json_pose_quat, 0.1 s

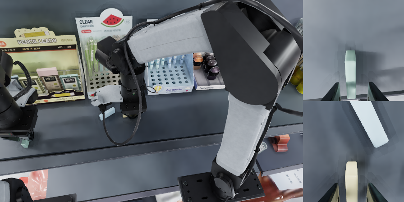R 242 -33 15, -1 0 -100, 100 0 -1, 29. L 193 249 33, -3 2 -100, -11 -99 -1, 29. Camera -91 15 554, 55 -17 -82, -18 -98 9
{"right": {"position": [0.242, -0.033, 0.015], "rotation": [0.004, -0.708, -0.707, 0.001], "gripper": 0.029}, "left": {"position": [0.193, 0.249, 0.033], "rotation": [0.008, -0.998, 0.053, 0.016], "gripper": 0.029}}

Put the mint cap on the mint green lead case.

{"right": {"position": [0.242, -0.033, 0.017], "rotation": [0.007, -0.707, -0.707, -0.003], "gripper": 0.030}, "left": {"position": [0.199, 0.251, 0.023], "rotation": [0.011, -0.999, 0.052, 0.005], "gripper": 0.030}}
